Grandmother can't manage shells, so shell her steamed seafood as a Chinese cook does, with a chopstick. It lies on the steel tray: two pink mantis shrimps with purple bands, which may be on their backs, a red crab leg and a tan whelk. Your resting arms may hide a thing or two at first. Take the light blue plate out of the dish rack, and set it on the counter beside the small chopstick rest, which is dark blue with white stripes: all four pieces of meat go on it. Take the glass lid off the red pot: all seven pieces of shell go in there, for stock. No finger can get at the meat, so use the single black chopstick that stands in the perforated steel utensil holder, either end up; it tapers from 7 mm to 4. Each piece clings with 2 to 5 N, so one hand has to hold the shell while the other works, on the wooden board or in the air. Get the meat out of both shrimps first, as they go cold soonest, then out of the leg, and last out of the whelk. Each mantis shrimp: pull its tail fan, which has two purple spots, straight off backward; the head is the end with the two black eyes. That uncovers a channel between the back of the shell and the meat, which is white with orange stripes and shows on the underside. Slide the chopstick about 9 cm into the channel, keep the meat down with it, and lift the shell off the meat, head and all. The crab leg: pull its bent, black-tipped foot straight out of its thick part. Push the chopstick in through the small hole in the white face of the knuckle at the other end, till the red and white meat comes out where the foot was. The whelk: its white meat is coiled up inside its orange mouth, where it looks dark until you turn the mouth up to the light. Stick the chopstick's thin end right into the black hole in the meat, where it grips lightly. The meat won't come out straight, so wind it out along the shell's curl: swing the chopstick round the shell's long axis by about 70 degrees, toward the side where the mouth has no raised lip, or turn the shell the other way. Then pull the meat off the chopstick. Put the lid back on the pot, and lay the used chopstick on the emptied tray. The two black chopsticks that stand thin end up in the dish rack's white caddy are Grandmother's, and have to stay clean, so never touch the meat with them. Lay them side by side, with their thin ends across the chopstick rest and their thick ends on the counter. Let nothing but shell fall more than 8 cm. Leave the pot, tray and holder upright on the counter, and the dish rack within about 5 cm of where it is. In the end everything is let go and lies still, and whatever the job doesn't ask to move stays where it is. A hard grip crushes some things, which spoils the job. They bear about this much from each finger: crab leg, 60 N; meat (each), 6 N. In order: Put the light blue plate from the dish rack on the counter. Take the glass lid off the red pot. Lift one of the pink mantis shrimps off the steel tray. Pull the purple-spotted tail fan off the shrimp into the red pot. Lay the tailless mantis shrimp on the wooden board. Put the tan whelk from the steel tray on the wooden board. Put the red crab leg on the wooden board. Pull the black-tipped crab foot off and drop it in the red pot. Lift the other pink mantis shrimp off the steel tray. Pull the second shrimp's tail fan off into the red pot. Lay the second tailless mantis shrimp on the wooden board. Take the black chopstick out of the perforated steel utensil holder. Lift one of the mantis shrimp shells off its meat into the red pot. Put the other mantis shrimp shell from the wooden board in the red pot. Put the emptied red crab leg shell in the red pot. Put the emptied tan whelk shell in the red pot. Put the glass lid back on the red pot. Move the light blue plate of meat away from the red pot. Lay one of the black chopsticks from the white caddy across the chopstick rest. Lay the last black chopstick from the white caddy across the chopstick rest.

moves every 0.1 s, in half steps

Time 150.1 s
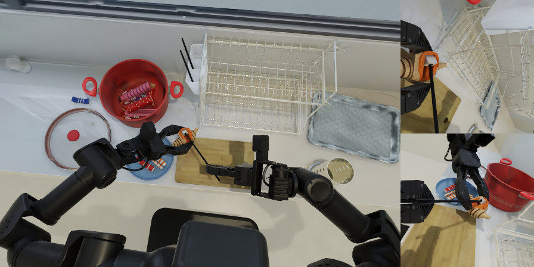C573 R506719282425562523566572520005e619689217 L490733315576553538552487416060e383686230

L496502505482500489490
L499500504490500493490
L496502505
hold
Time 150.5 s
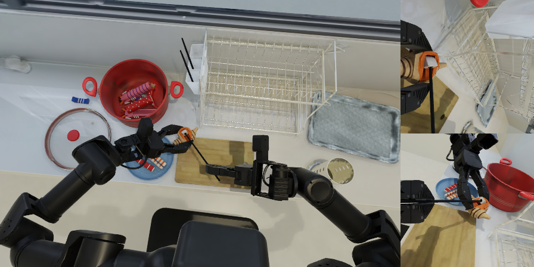C573 R506719282425562523566572520005e619689217 L490733316578552535551479417060e384687230

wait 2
R499492502
R499484502
R499476504
R499474504
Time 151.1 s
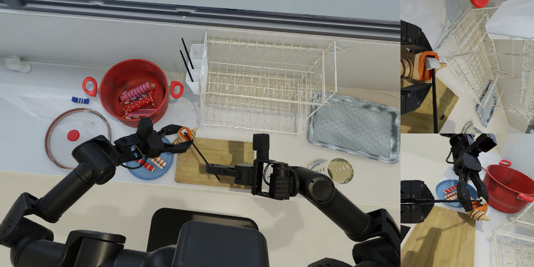C573 R506716282425563522566572520005e619688219 L490733316578552535551479417060e384687230

R498468506
R498464508
R498464508
R498466508
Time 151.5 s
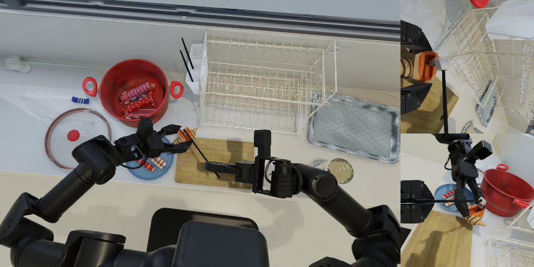C573 R506709283425563522566572519005e619687221 L490734316578552535551479417060e384688230

R498480506
R499492504
hold
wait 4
L492500493500508500490
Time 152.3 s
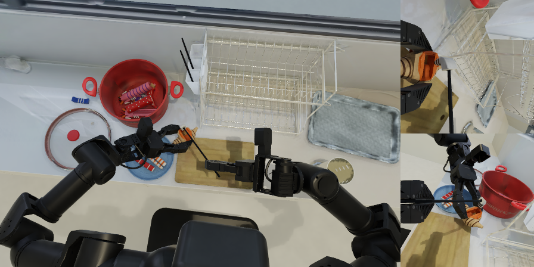C573 R506708284425562523566572520005e619687223 L490733315578552534550479416060e384687231

L483500487500518500490
L464500481501530502490
L454500472501540502490
L433470472498544506490
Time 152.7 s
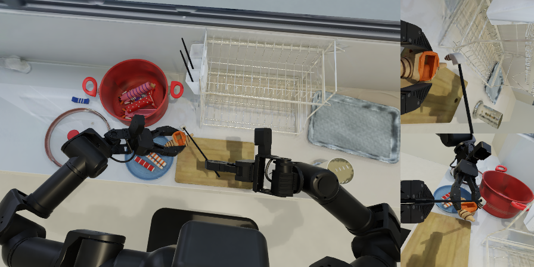C573 R506708284425562523566572520005e619687223 L483732310584553513528478407060e381680234

L421440473495544509490
L416410488498538514490
L418398495497534516490
R487512500499494502496 L418406530503522518490
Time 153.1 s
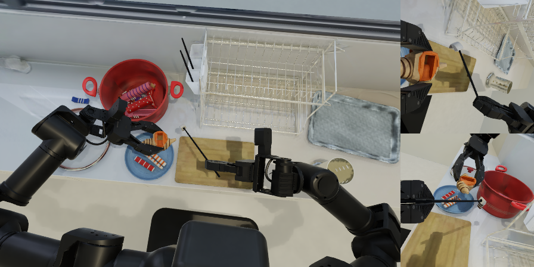C573 R505708284425562522566572520005e618688223 L466715306579560488504476403060e377668240

R475524499497488503496 L419420564509512519490
R456544500496482507496 L436454598512496516490
R445556503495476509496 L453480624517484513490
R437564502491472508496 L462502629518478511490
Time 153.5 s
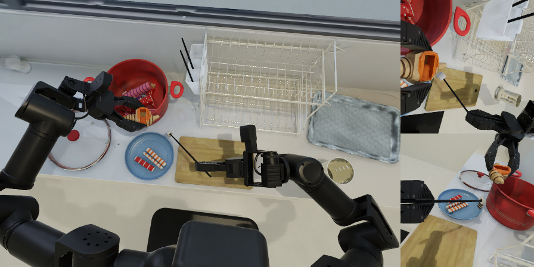C573 R496717283420559509559576527005e611692229 L453707327571570498510487401060e382670249

R436562504493474508496 L465504627519476512490
R449564504496478507496 L466520623519476512490
R462568501495484503496 L467532620518478511490
R480558503496492501496 L478562581510486507490
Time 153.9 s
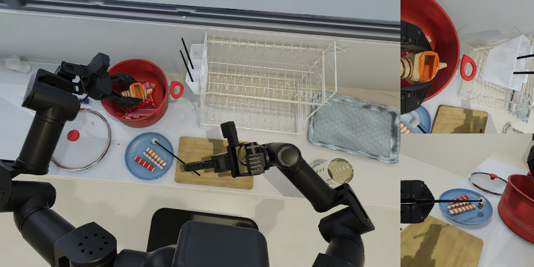C573 R486729284417556496552579533005e602696236 L447712351564575518526501403060e389674257

R490548499 L489584545505492504490
R501528498 L494582513
R500512494 L496566499
R499502496 L497534497499500502518e509518498
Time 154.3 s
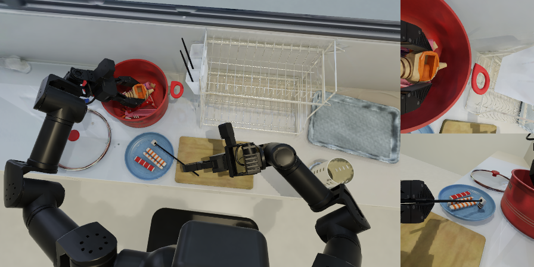C573 R486734284417556496552579533005e600698236 L445725355563575521529503404060e392679258

L497516497499500502518e506512500
L501500498500502500516
L501502498500502500508
hold
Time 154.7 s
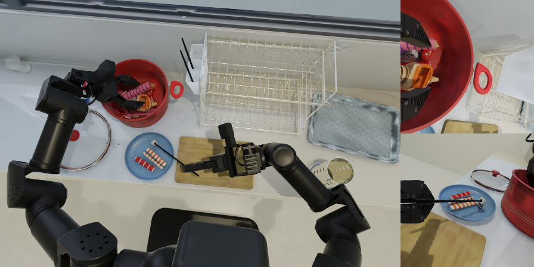C573 R486734284417556495551579532005e600698236 L445726355563575521528503404076e393680258

L501504498
hold
hold
hold
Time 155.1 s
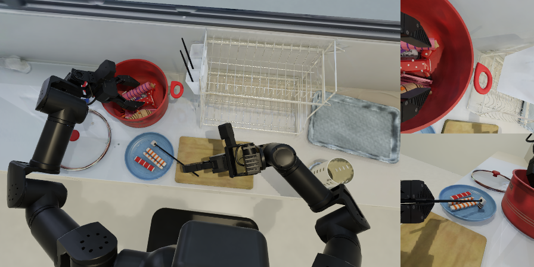C573 R486734284417555495551580532005e600698236 L445726355563575521528503404076e392680258

hold
hold
hold
L496484499
L494466498
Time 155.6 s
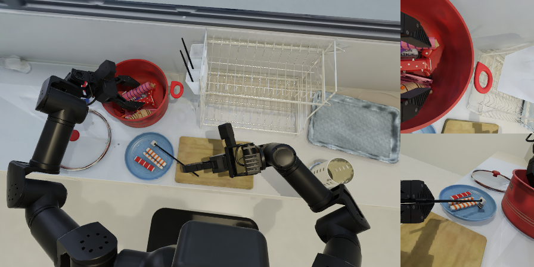C573 R486734284417555495551580532005e600698236 L445725354563575520528503404076e392679258

L495432496501500502500
L497408497503500505500
L537414486506506523475
L576430474507512540475
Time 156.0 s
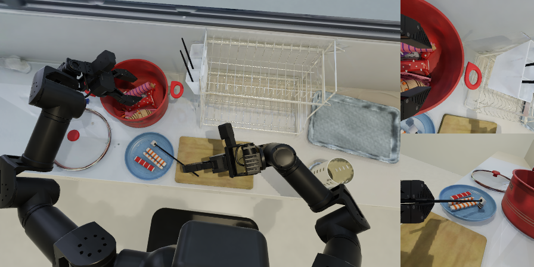C573 R486734284417555495551580532005e600698236 L448711352553582520526507404066e391674261

L610462457507522548460
L615486455508524550469
L592514433505536541463
L565528419501544534475
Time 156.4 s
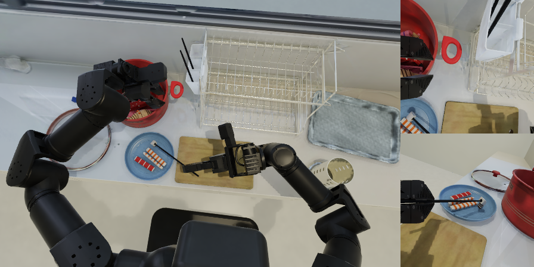C573 R486734284417555495551580532005e600698236 L467710341529595516502516401023e397669270

L513546412494548521485
L491554404488554511494
L465562404486550506500
L468562403486552504500e458488459
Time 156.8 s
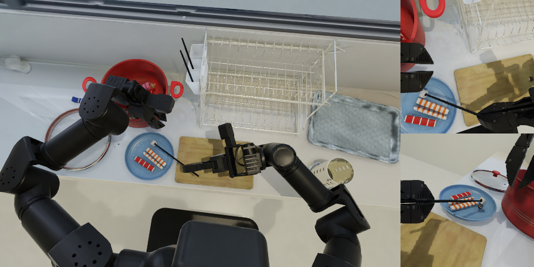C573 R486734284417555495551580532005e600698236 L466722322524597499464508407013e392669265

L468556416488546505500e466486467
L471548427488540505500
L479534444491530502500
L481526459493520502500
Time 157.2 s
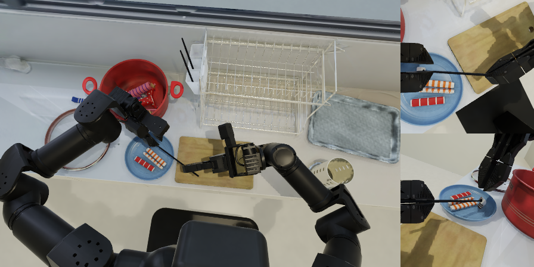C573 R486734284417555495551580532005e600698236 L461730308520597487441501419013e387667260

L489512480498510501500
L496504493
hold
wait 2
L502512499
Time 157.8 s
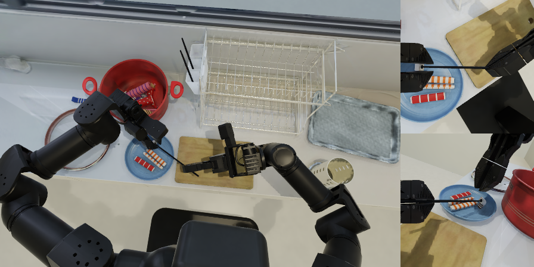C573 R486734284417555495551580532005e600698236 L460731307519597486439501421013e387667259

L505524497
L508540494
L510548495
L509542492
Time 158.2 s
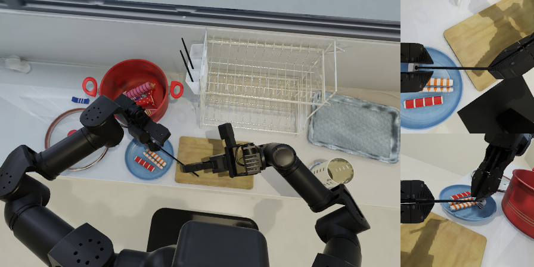C573 R486734284417555495551580532005e600698236 L462739306519597486439501421013e388670259

L506532493
R507498496 L503518497
R514496489 L502508499
R518494487
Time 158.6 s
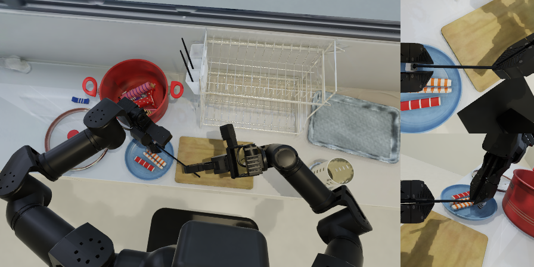C573 R487734283417556495551579532005e601697235 L462742305519597486439500421013e388671259

R519494485
R518494487
R517494484
R517492484
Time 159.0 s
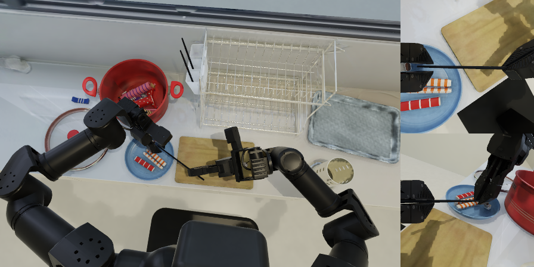C573 R491733280417556495551579532005e605697232 L462742305519597486439500421013e388671259

R517492486
R510496493
R505498497
hold
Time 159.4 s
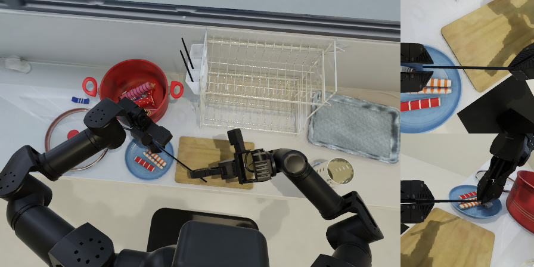C573 R493732279417556495551579532005e606696231 L462742305519597486439500421013e388671259

hold
hold
hold
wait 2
R514490489 L495482503
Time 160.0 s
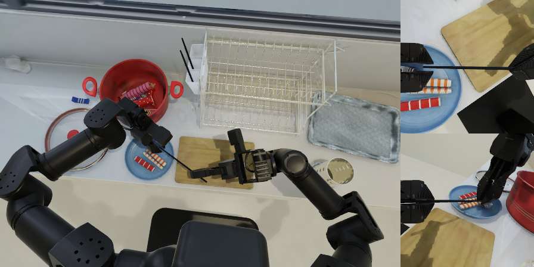C573 R493731278417555495551580532005e608695230 L462742305519597485439500421013e388670259

R527482481 L493464504
R557474477 L469444507499490496500
R581468478503502497496 L447436510498480493500
R609468497504504493496 L413468506497464489528
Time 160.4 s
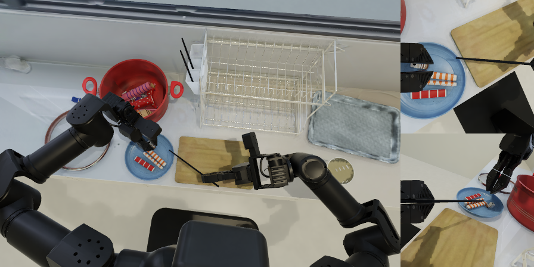C573 R505725274417556496552579533005e617688224 L455732306525596486447501415016e383664253

R624470511505504491496 L400500494497452482528
R633472522508506488496 L381518486494446484539
R633470522508508488496 L383518487494448486526
R633470522505508489496e543434459 L379516492496448486532
